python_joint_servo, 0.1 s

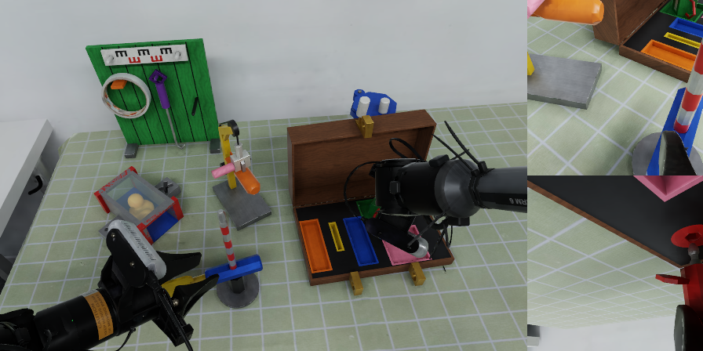R joints 32 116 -67 -64 47 -65, 428 -209 73, 54 -45 -71, 62 78 -2, 15. L joints -2 85 -12 56 -53 -20, 261 141 119, 57 -69 -44, -78 -63 -3, 33. Camera 18 34 588, 66 3 -75, -1 -100 -5
right.servo_j([0.566, 2.022, -1.173, -1.122, 0.819, -1.129])
right.gripper.move(0.015)
left.servo_j([-0.044, 1.492, -0.216, 0.986, -0.924, -0.345])
left.gripper.move(0.033)

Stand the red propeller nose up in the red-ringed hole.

right.servo_j([0.571, 2.028, -1.170, -1.133, 0.815, -1.114])
right.gripper.move(0.000)
left.servo_j([-0.248, 1.378, -0.222, 0.698, -0.657, -0.195])
left.gripper.move(0.034)
